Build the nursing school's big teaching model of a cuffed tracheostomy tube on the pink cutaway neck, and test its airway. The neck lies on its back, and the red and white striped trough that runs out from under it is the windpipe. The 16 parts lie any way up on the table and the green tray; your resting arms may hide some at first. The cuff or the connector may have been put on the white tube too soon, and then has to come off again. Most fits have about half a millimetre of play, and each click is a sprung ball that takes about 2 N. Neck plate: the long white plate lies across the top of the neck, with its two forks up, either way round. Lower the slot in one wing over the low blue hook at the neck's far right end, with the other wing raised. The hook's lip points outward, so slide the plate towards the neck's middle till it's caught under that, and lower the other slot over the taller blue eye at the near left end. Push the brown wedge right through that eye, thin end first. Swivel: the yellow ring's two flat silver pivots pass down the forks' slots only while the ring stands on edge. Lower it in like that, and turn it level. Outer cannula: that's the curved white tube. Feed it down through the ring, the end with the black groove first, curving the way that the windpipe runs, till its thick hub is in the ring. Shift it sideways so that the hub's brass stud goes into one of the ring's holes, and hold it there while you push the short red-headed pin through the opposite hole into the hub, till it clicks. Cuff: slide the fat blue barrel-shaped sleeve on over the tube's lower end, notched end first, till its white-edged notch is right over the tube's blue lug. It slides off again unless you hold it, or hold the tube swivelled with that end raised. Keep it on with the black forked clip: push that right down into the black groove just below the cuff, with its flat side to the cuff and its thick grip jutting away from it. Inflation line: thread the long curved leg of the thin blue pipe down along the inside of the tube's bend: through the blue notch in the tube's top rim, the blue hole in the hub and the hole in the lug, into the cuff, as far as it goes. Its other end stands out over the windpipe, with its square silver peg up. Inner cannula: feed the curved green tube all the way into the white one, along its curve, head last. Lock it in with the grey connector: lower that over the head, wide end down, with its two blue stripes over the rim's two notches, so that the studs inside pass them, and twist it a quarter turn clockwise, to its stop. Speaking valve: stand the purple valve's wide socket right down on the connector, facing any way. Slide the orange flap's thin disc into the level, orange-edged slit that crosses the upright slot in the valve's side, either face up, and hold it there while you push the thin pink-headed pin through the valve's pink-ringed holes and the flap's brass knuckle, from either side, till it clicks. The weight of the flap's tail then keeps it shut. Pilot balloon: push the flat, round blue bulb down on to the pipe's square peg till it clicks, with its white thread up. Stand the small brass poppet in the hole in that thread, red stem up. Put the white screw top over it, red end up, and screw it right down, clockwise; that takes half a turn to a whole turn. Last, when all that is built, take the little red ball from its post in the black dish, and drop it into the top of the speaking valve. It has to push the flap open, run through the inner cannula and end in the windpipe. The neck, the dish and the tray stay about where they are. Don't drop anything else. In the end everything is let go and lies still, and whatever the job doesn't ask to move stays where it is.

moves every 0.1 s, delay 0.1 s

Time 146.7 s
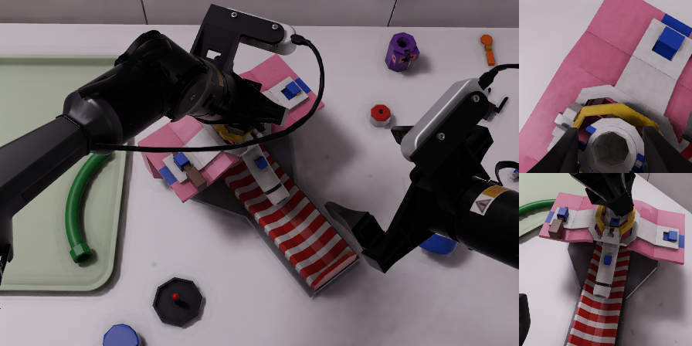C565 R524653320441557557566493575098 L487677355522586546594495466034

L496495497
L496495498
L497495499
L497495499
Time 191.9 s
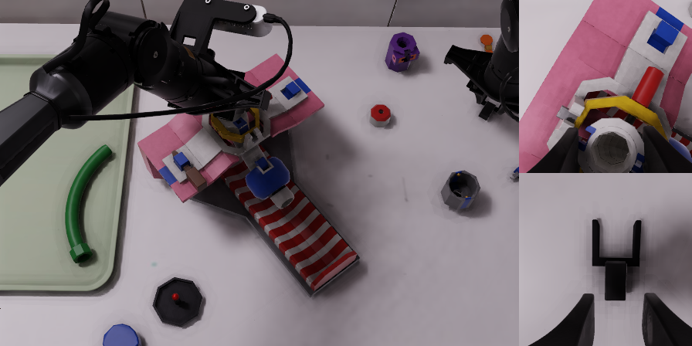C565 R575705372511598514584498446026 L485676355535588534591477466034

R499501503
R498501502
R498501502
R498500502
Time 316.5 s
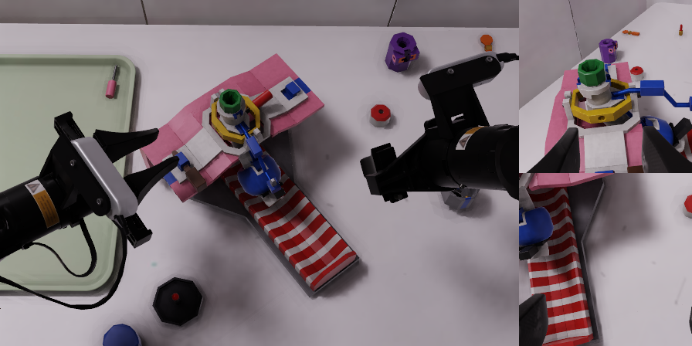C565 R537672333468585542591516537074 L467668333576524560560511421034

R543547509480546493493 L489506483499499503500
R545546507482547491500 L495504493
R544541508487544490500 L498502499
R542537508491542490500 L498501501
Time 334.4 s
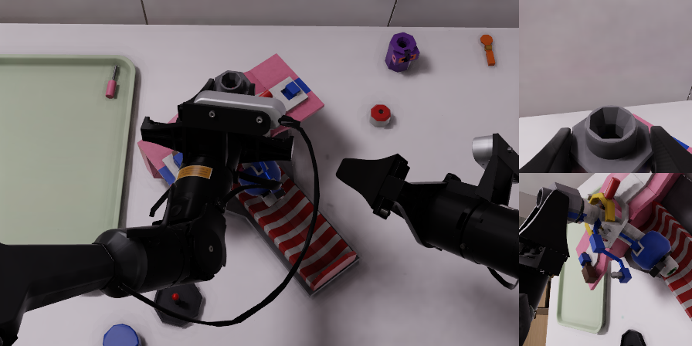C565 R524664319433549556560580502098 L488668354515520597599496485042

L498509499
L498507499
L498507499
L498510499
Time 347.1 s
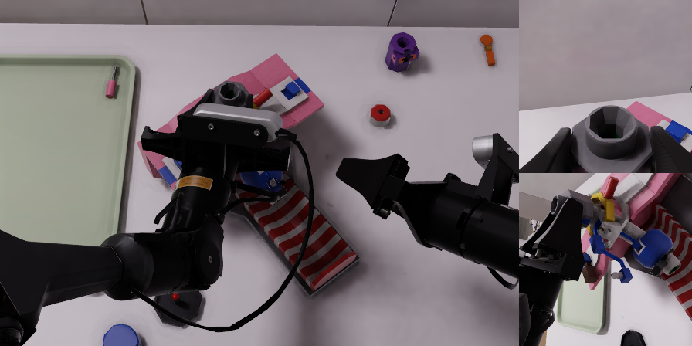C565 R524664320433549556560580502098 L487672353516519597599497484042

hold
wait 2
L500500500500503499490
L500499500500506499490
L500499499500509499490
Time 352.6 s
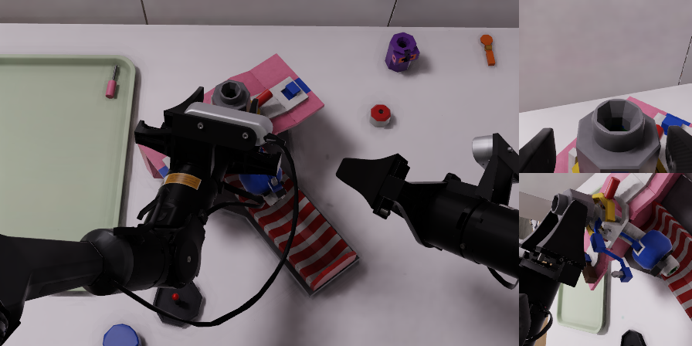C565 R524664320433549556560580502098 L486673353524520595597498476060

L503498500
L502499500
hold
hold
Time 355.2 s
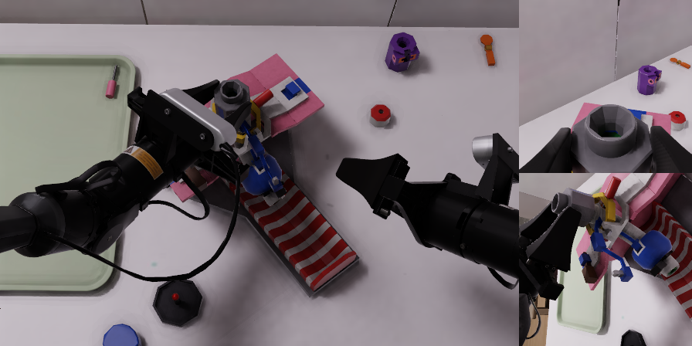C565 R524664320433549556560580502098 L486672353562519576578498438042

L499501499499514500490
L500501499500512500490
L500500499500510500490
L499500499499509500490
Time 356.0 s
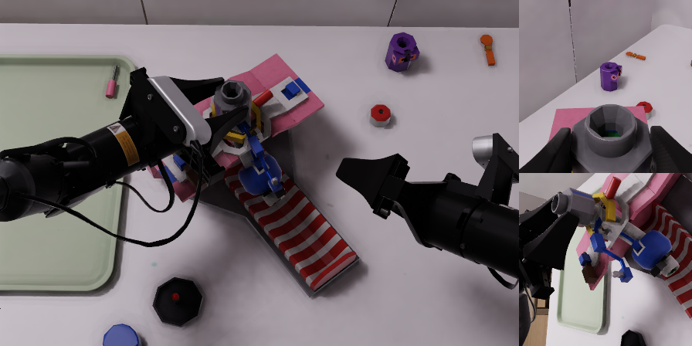C565 R524664320433549556560580502098 L486672353578519559560499420042

L499500499500507500490
L499500499500506500490
L499500499499506500490
L499500499499504500490
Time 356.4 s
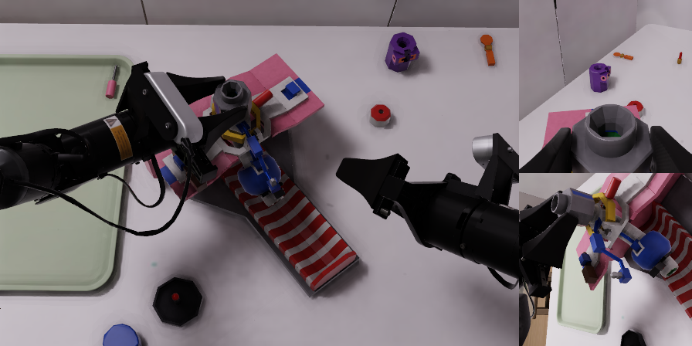C565 R524664320433549556560580502098 L486672353582519553555499416042

L500500500500500500490
L500500500500500500490
hold
hold
L499500500500500500514
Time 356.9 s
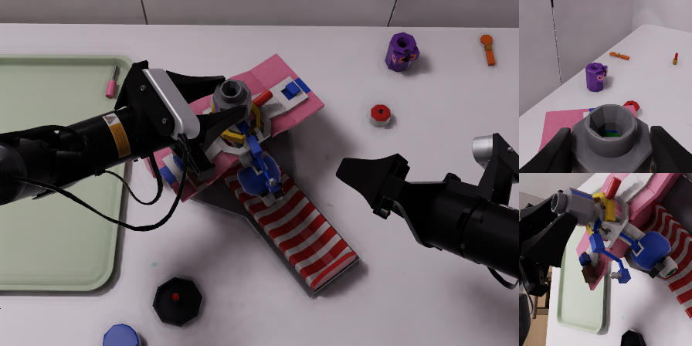C565 R524664320433549556560580502098 L486672353583520552554497416042

L500500499500501500514
L497498497500501500509
L494497495
L494497496
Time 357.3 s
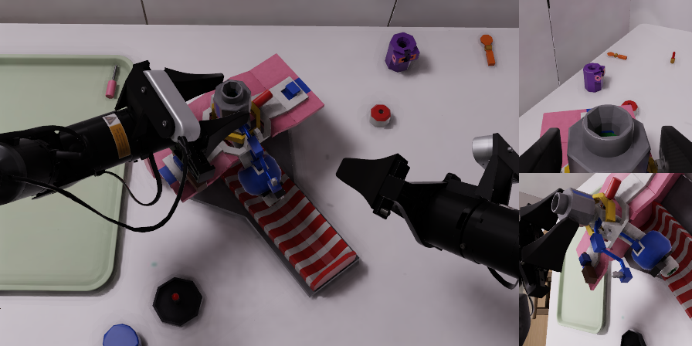C565 R524664320433549556560580502098 L486672353584520551552498415054

L493496495
L492496494
L491496493
L491496493
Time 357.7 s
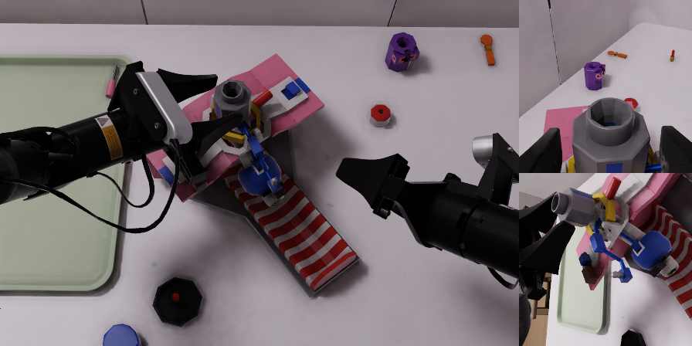C565 R524664320433549556560580502098 L484672352584520551552499415054

L494496494
L496497496
L498497497
L498498497
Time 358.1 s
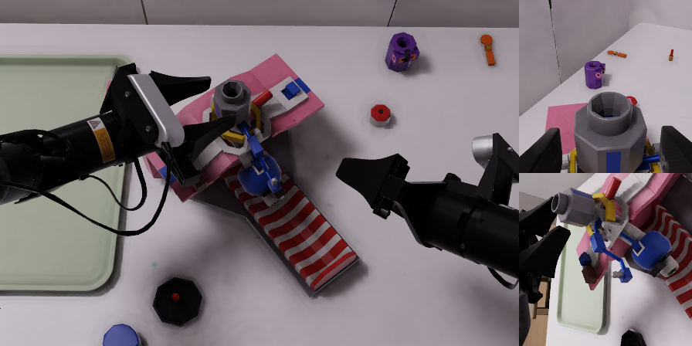C565 R524664320433549556560580502098 L482671351584520551552499415054

L498498497
L499498498
L499498499
hold
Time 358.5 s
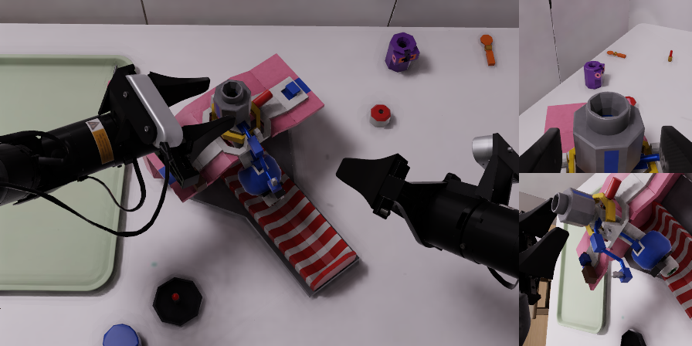C565 R524664320433549556560580502098 L482671350584519551552498415054

hold
hold
hold
R505507516502500494500 L487498492502498503500
R510515532503500487500 L475496484503497505500
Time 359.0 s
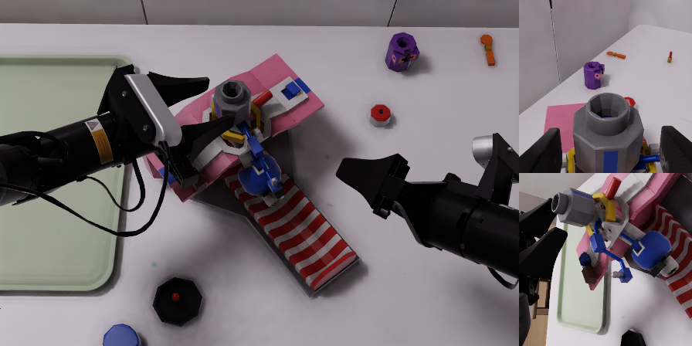C565 R524664320433549556560580503098 L481670350584519551553497415054

R517524552505499479494 L461496472505495509500
R522530563507499474494 L453497464505494511500
R526534570508498471477 L454501459505493512500
R527536572509497471479 L459505458504493512500
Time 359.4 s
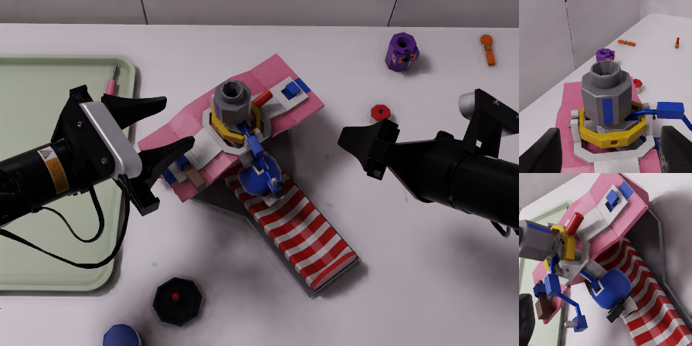C565 R528672336443559557575566507087 L469667340579523557558505419054

R529537572509495471477 L469508464503494511500
R530537571510494472486 L476509471502496509500
R531537570511494472493 L486508484501498506500
R532538569511494472500 L493505494501499504500
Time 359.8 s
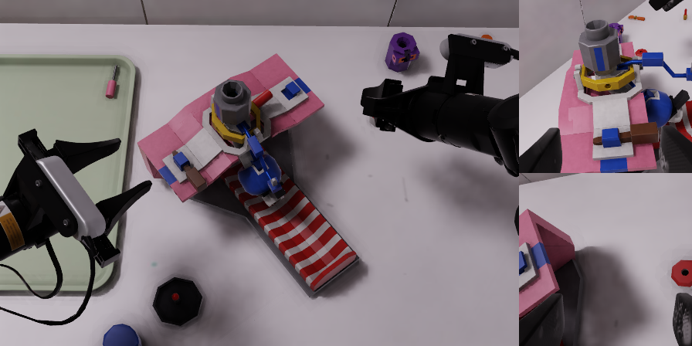C565 R536685360459569560591539517059 L459668328573528563562513422054

R531535565511494474500 L497503499
R531532561511494476500 L498502501
R526525549509495480500 L498503501
R522519539508496483500 L498503501
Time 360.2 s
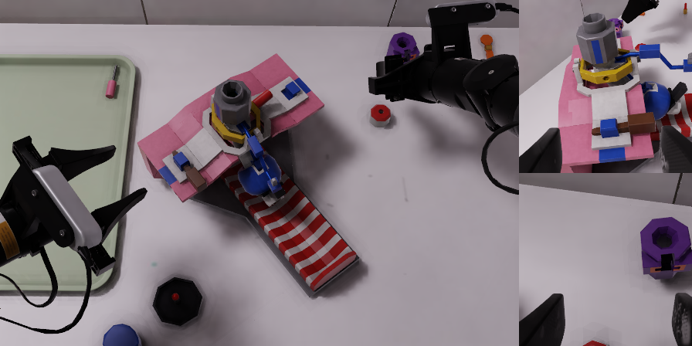C565 R545698381473571565596512527058 L458669327572529563561515423054

R514510523505498489500 L498502501
R509502512503500495500 L499502501
R505498505
R504497504
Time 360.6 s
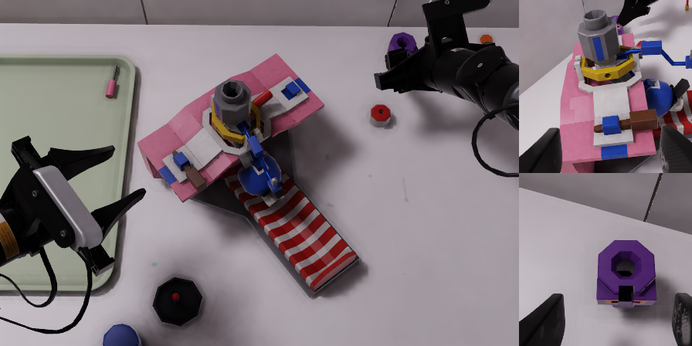C565 R549702388479571567595500531058 L457669327572529563561516423054

R504497503
R504497503
R503498502
R502498501
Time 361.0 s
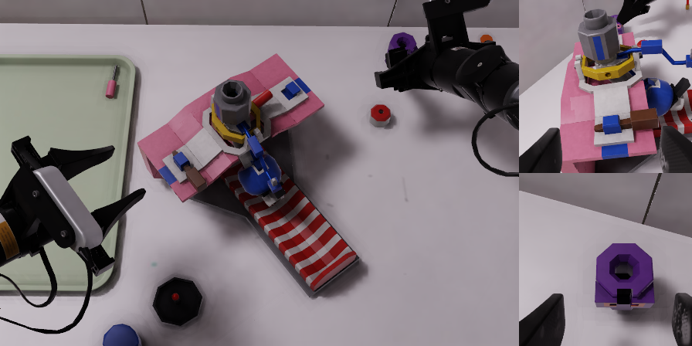C565 R549702389479571568595499530058 L457669327572530563561516423054

R501498501
hold
hold
R498504505
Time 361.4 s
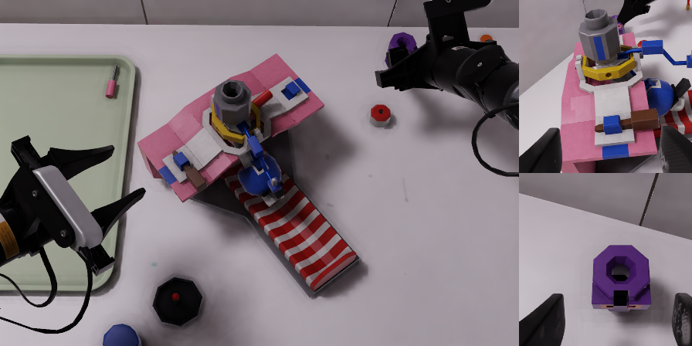C565 R549702389480570568595499530058 L457669327572529563562516423054

R495509508
R495512510501499500500
R496511506
R495509505
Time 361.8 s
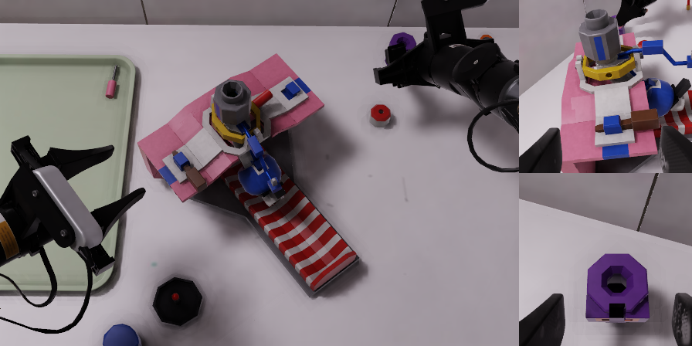C565 R549704391480570569596498529058 L457669327572529563562516423054

R495508505
R495508506
R495508506
R495506503
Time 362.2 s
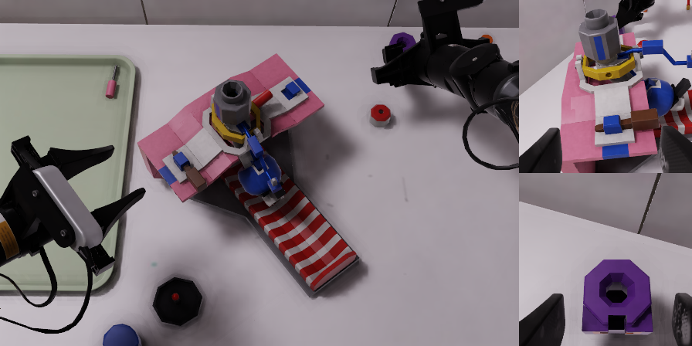C565 R549706393480569569596498529058 L457669327572529563562516423054

R495506503
R495506503
R495505502
R495503501
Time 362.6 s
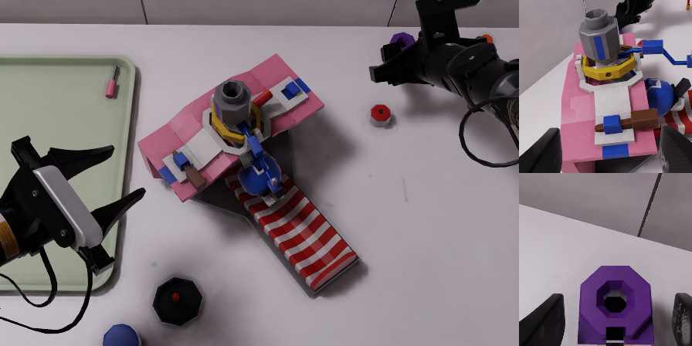C565 R549708395480569569596498529058 L457669327572529563562516423054

R495502500
R495502499
R495502499
R495502498
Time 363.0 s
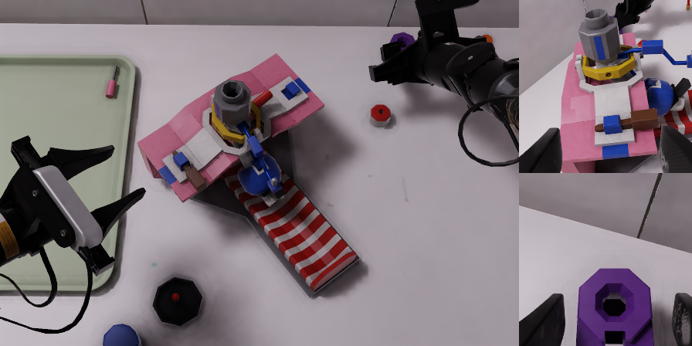C565 R548708395480569569596498529058 L457669327572529563562516423054

R496502499
R497501499
hold
hold
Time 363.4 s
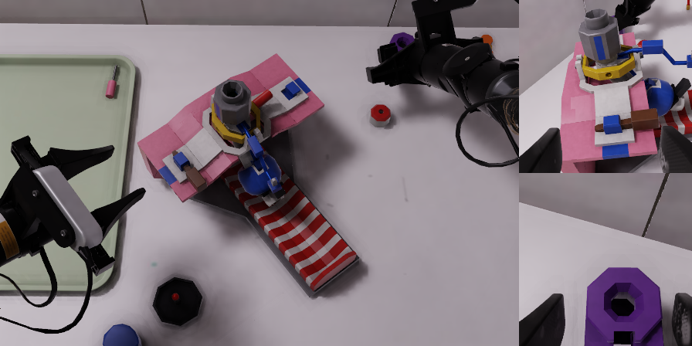C565 R547708395479570569595498530058 L457669327572529563562516423054

hold
hold
R500500500500500500468
R500500500500500500468
R500500500500500500483
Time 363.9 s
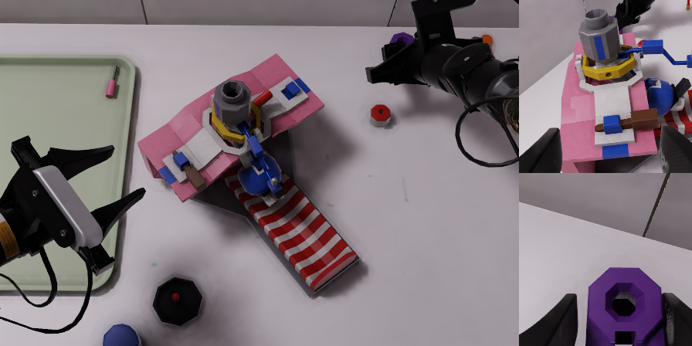C565 R547708395479570569595498530040 L457669327572529563562516423054

R500500500500500500491
R500500500500500500490
R500500500500500500490
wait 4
R496485498500499501490 L500500500499500499540
R492470496 L500500500498500498540
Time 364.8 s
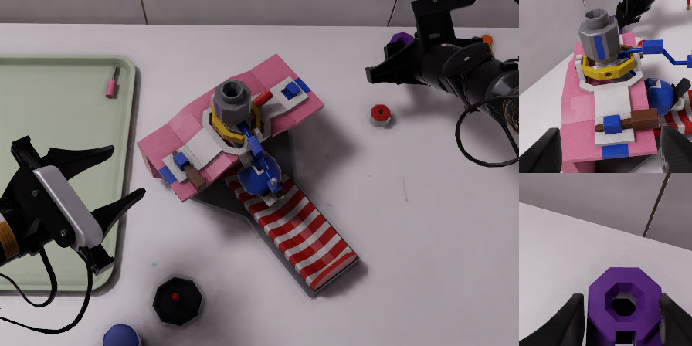C565 R547708395479570569595499530037 L457669327572530563562516423061

R471462486498493502490 L501500500499500498529
R451461477496488503490 L501499500499500499511
R440456472498484503490
R439450471500483503490
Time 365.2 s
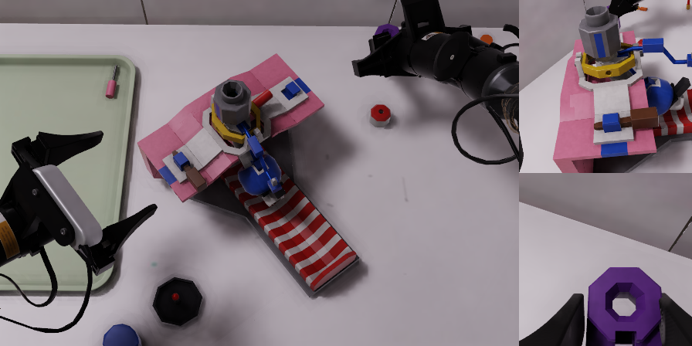C565 R538698391473571565593501538037 L457670327571530563562514423098

R444442471503481501490
R447440470505479499490
R450440467507478497490
R451441464508478496490
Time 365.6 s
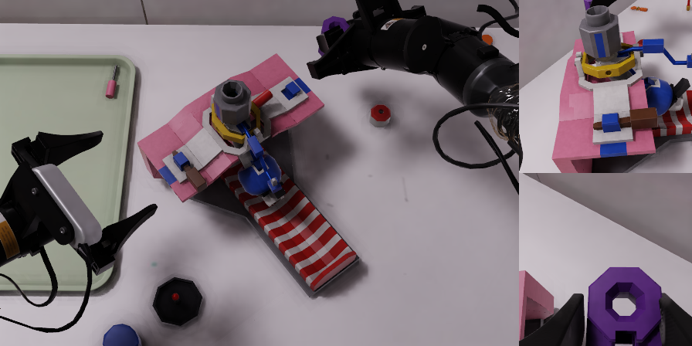C565 R519681382458569559583501556037 L457670327571530563563513423098

R456437464509481497490
R460434465509483499490
R461439460506485501490
R461446454503486502490
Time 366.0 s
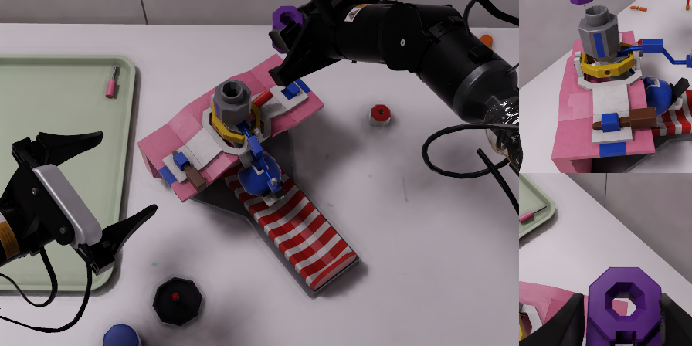C565 R504662372447565555568493573037 L457670327572530563562513423098

R463470449497487500490
R466490447492487497490
R478508463492491497490
R488517478495495498490
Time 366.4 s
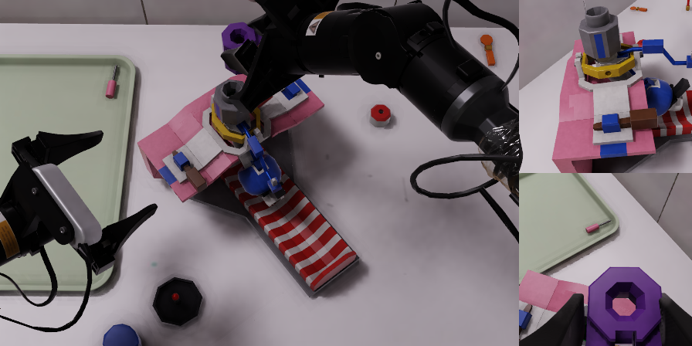C565 R492653356440566544556495583037 L457670327572530563562514423098

R496512491
R500507497
hold
R499499500
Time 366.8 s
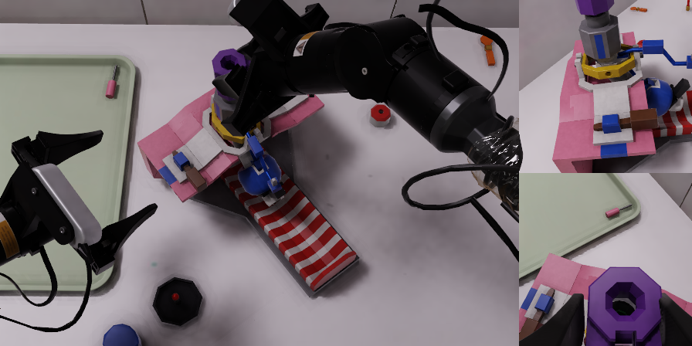C565 R490657353440569540553497584037 L457670327572530563562514423098

hold
hold
hold
R499498499
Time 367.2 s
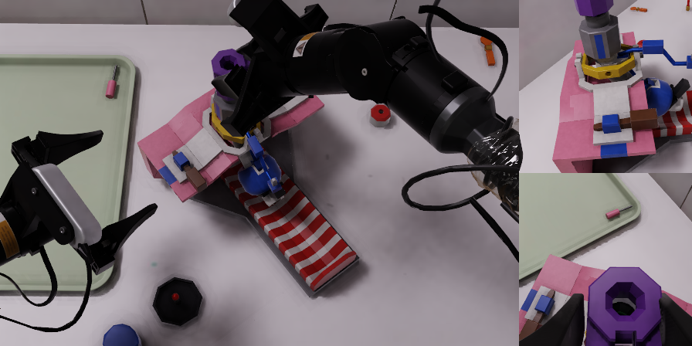C565 R490657353440569540553497584037 L457670327572530563562514423098

R500498500
R500498500
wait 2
R502499500500500501490
R504499501499500502490
R504500502
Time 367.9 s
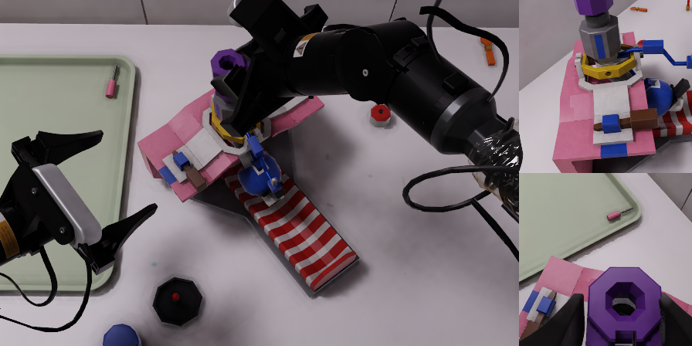C565 R490657352439568540553498585037 L457670327572530563562514423098

R503501502
R503504503
R503507502
R503509503
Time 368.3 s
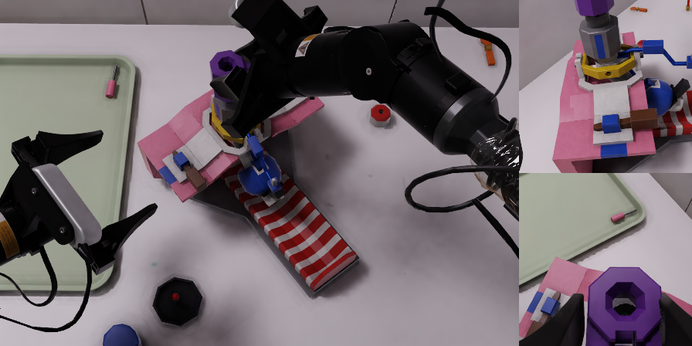C565 R490657352438568539553499585037 L457670327572530563562514423098

R503509503
R502509503
R502510503
R503512502
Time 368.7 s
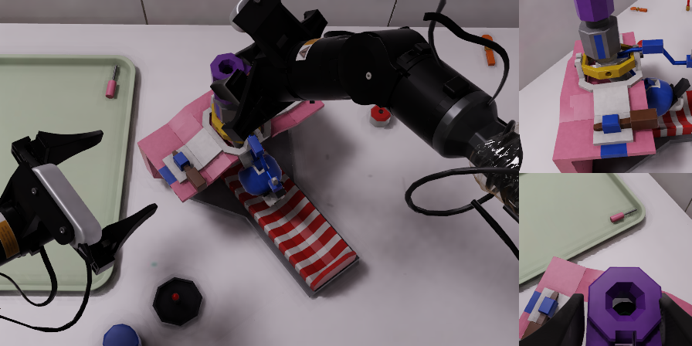C565 R490658352437567540553498585037 L457670327572530563562514423098

R503514502
R503513501
R503513500497500498490
R503513500497500498490
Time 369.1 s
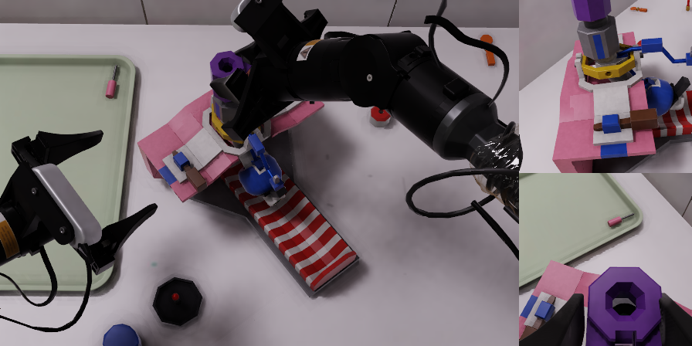C565 R489659353437565541553498585037 L457670327572530563562514423098

R503513500497500498490
R503513500497500498490
R503513500497500498490
R503513500497500498490
R502512499497500498490
